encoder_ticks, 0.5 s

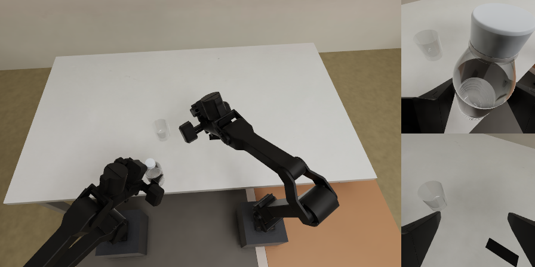R joints 32 77 52 -15 0 1, 335 -44 167, 66 40 -64, 52 -86 0, 86. L joints -41 19 22 -39 0 -1, 157 116 134, 63 -53 -57, -64 -77 0, 53. Camera -133 -32 856, 51 -2 -86, -7 -100 -1
2407,2928,2643,1877,2049,2054,86,1586,2260,2302,1607,2045,2041,53

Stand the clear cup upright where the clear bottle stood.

2539,3123,2671,2034,2045,2052,86,1577,2238,2298,1591,2035,2036,46
